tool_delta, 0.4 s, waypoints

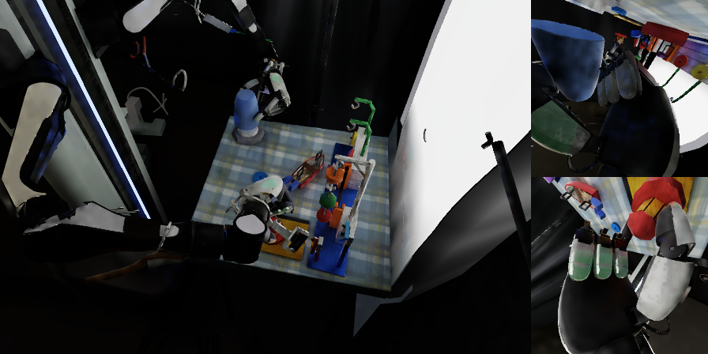R 16 721 405, -18 98 3, -14 0 -99, 34, tips 49 107 69, 59 55 80, 27 85 -4, 45 78 -12, 57 81 -32. L -49 719 799, -75 -16 -64, 65 0 -76, 71, tips 34 -122 75, 38 -27 84, 18 -76 6, 34 -76 -8, 48 -75 -21. Camera 815, 0 79 61, 100 0 0

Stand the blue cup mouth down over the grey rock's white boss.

R500500500501500500485t500500500i500500500r500500500 L507500499500500500484
